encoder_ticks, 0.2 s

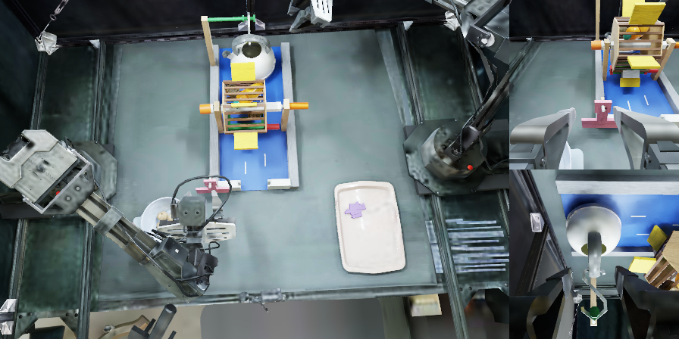R joints -52 10 2 32 58 -62, 312 -94 193, 0 57 -82, -100 1 1, 42. L joints -41 24 4 45 106 -136, -96 138 148, 90 -2 -44, -2 -100 -1, 45. Camera -316 27 970, 32 -1 -95, -6 -100 -1
1461,2159,2067,2408,2709,1343,42,1579,2322,2099,2563,3258,497,45

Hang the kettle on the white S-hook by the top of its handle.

done
